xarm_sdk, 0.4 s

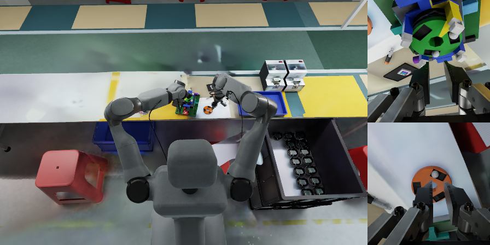R 590 -194 70, 5 11 -99, -88 48 1, 17. L 668 -24 129, 54 -28 -79, 46 89 0, 17. Camera -160 26 1257, 47 -1 -88, -2 -100 0
right.set_servo_cartesian([590.1, -193.7, 69.7, 179.4, 7.1, -118.8])
right.set_gripper_position(147)
left.set_servo_cartesian([668.3, -24.1, 128.7, 179.8, 37.4, 152.3])
left.set_gripper_position(147)

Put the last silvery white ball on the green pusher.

right.set_servo_cartesian([594.1, -189.8, 44.9, 179.3, 7.2, -119.4])
right.set_gripper_position(144)
left.set_servo_cartesian([668.1, -24.2, 128.3, 179.8, 37.4, 152.3])
left.set_gripper_position(144)
